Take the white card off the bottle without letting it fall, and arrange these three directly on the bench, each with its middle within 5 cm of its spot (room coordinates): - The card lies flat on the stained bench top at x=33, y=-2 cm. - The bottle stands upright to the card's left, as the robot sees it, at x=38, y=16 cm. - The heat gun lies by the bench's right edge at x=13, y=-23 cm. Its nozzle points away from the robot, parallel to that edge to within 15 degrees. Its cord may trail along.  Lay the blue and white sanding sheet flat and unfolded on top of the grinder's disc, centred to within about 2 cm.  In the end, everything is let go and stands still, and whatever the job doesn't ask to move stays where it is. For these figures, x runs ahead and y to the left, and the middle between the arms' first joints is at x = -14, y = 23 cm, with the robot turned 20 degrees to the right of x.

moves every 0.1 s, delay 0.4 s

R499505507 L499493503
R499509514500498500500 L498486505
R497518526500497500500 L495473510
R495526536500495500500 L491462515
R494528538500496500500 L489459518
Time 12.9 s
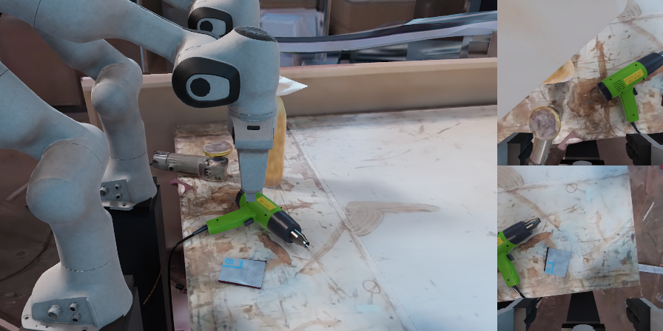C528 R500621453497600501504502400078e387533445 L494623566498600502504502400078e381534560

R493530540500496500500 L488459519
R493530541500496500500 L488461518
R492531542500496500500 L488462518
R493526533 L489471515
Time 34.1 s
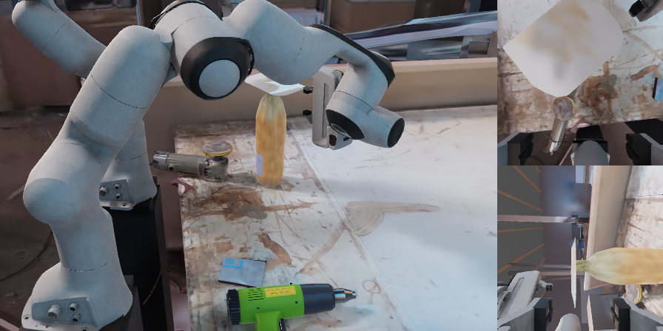C528 R535616555440505580502600496051e479555457 L490598576497600502504502400078e372538560

R501492513504501501500
R500492513504501501500
R500492512504501501500
R500494511503501501500
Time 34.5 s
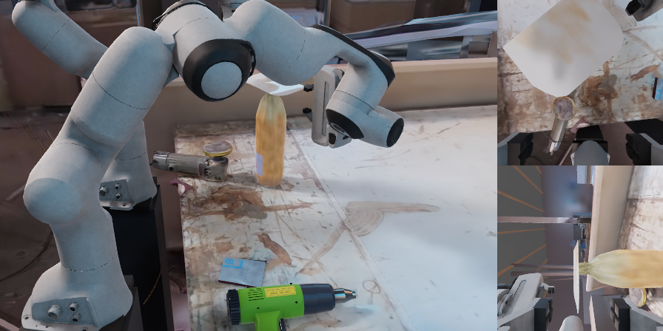C528 R536616556440503580501600496051e480555458 L490598576497600502504502400078e372538560

R500497507
R501499503
hold
hold
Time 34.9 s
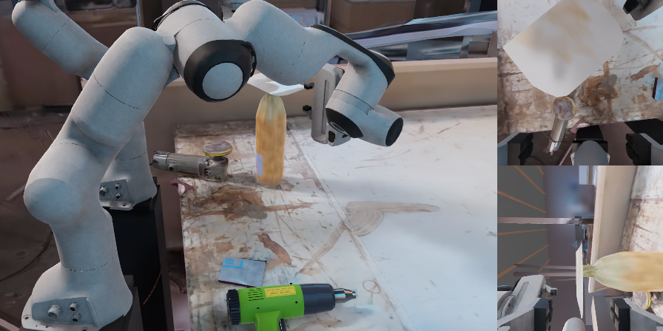C528 R536614558440501580500600499051e480556458 L490598576497600502504502400078e372538560

hold
hold
hold
R496500504500500499490
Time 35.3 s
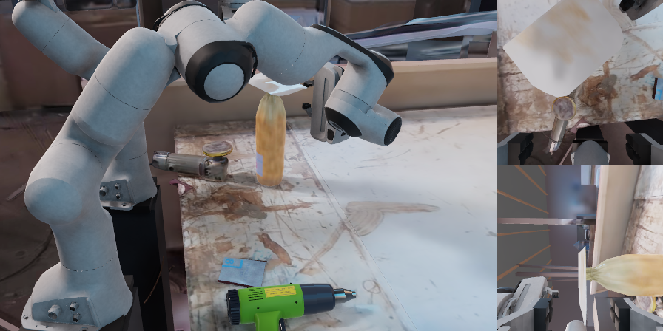C528 R536614560440500580499600500051e480556459 L490598576497600502504502400078e372538560

R492500509500500499490
R485500519
R478501527
R475502530
R474503528
R477503522
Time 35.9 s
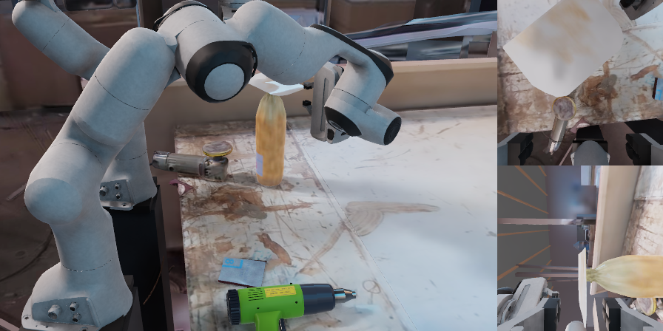C528 R535614561441500581500600500039e480556460 L490598576497600502504502400078e372538560

R480502516
R486502508
R490501502
R493501499
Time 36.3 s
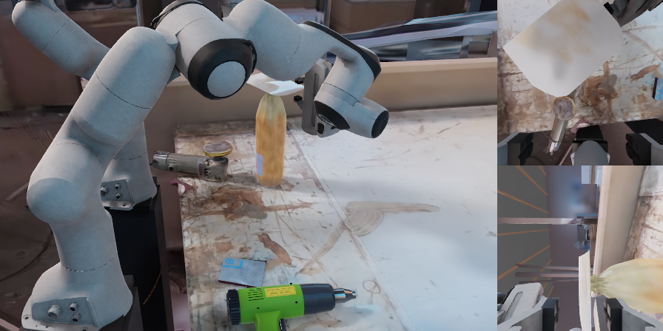C528 R529614571440500580499600500039e479556462 L490598576497600502504502400078e372538560

R494501497
R494501497
R494500497
R494500497500500499461
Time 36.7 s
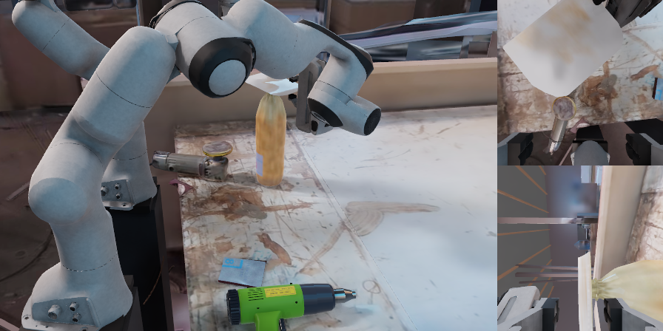C528 R527614574440499580499600500039e479556464 L490598576497600502504502400078e372538560

R495499498500500499461
R497499498500500499478
R499499498
hold
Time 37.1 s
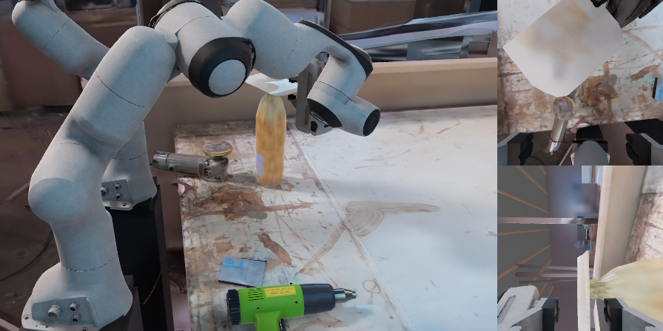C528 R527614574440499580499600500023e478556464 L490598576497600502504502400078e372538560

hold
R502493499
R501487499
R501480500
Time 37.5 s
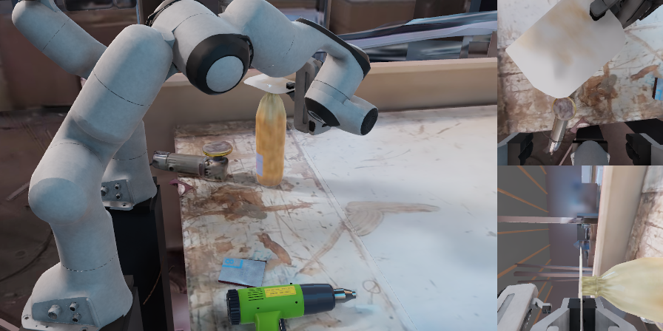C528 R525614573440500580500600500002e477554464 L490598576497600502504502400078e372538560

R500476500
R499481500
R498487499499499503499
R498493499499499503499
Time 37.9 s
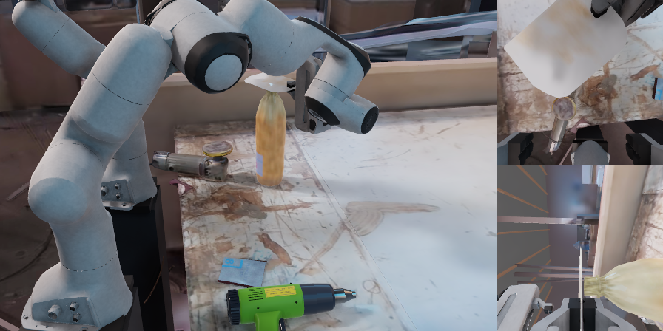C528 R526612573441500581501600501002e477553463 L490598576497600502504502400078e372538560

R498497499499499503499
R499498499499498503499
R499498500499498503499
R499498500500498503499
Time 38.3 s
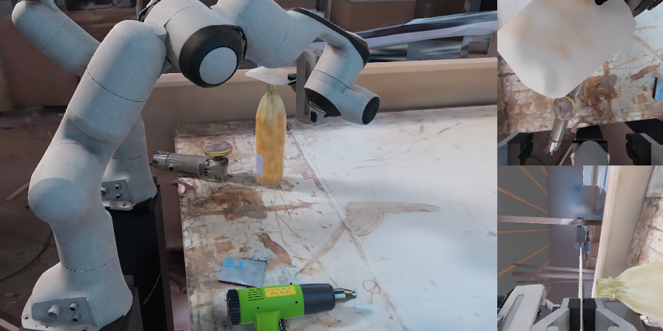C528 R526608573441501581503600500002e475552463 L490598576497600502504502400078e372538560

R499498500
hold
hold
hold
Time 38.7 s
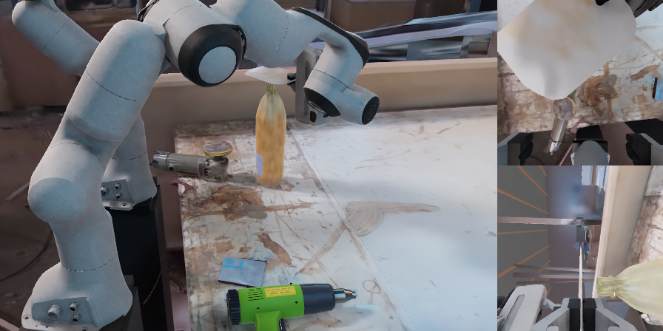C528 R526607573441501581501600499002e475551463 L490598576497600502504502400078e372538560

R502501501
R502501501
R502501501
R502501501
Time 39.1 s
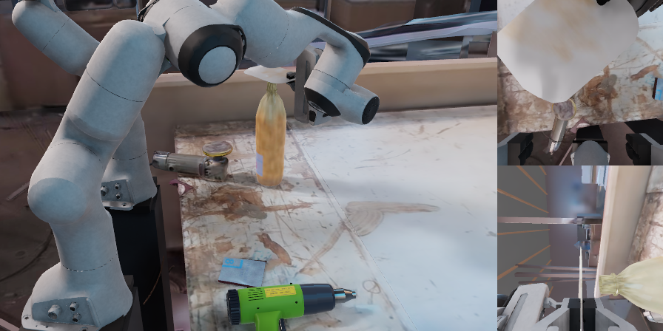C528 R525607573440500580500600500002e475551463 L490598576497600502504502400078e372538560

R502501501
hold
hold
hold
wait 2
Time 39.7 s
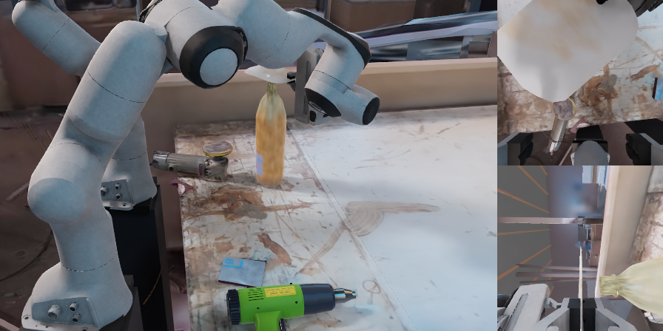C528 R526607573440499580499600500002e475552463 L490598576497600502504502400078e372538560

hold
R502500492498501499499
R506499485497501498499
R511498471496501496499
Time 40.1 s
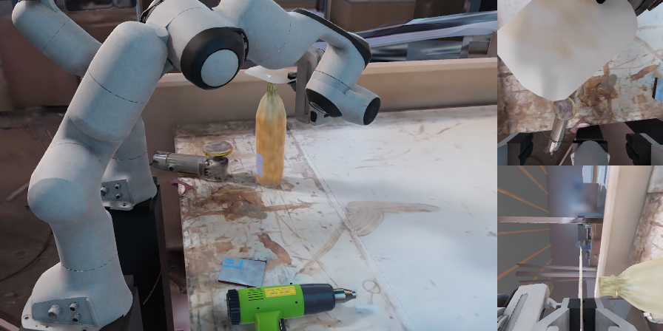C528 R526607573440500580500600500002e476552462 L490598576497600502504502400078e372538560

R515496461495501495499
R515494457494501494499
R515494455493501494499
R514493455493501494499
R513494454492501494499
R509494464494501495499
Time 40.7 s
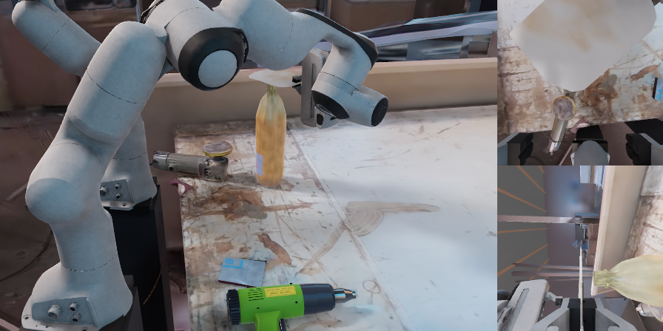C528 R531608564440504580503600497002e475551460 L490598576497600502504502400078e372538560

R509497463494501494499
R510500462493501494499
R511502457492501493499
R509501465494501494499
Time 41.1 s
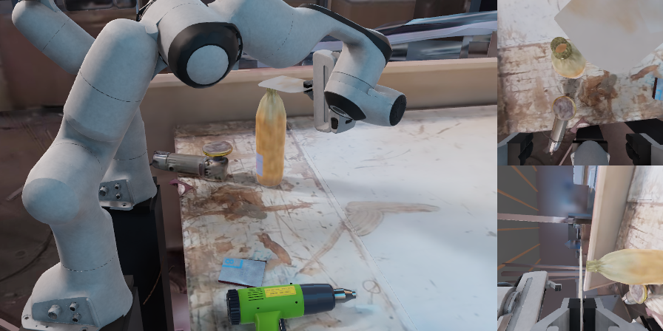C528 R537607551441512580508599491002e474549456 L490598576497600502504502400078e372538560

R508507465494501493499
R506515466494501492499
R506521464493501491499
R504518470495501492499
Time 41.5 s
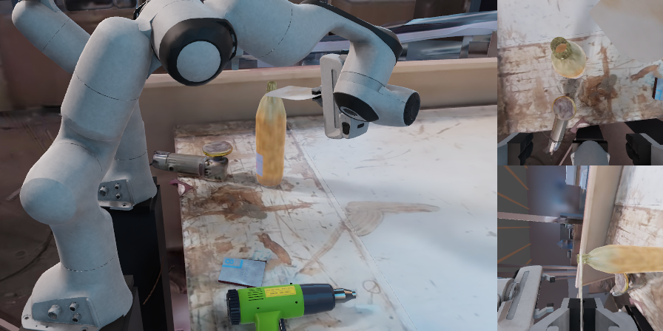C528 R541608540442520579513598484002e473548453 L490598576497600502504502400078e372538560

R502523472495501492499
R501530474494501491499
R500537473493501490499
R500531478495502491499
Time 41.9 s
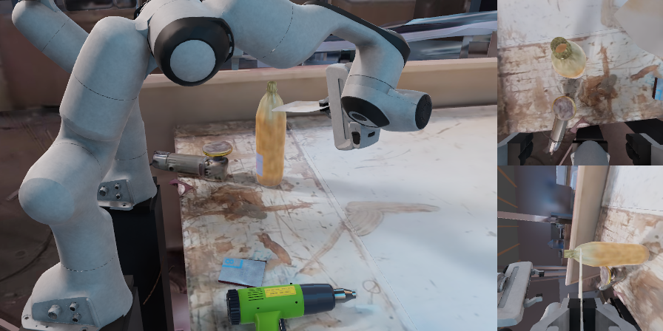C528 R544613530443529577518596477002e473547451 L490598576497600502504502400078e372538560

R500533478495502491499
R501535476495502491499
R501540473494501490499
R501533478495501492499
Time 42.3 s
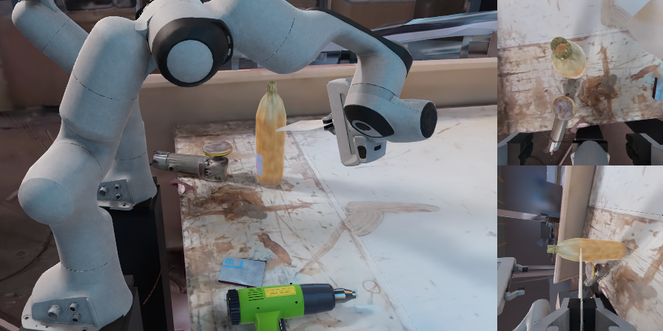C528 R545622522445538575523593471002e473548450 L490598576497600502504502400078e372538560

R501534477495501491499
R502535476494501491499
R502539473494501490499
R501532478495501491499
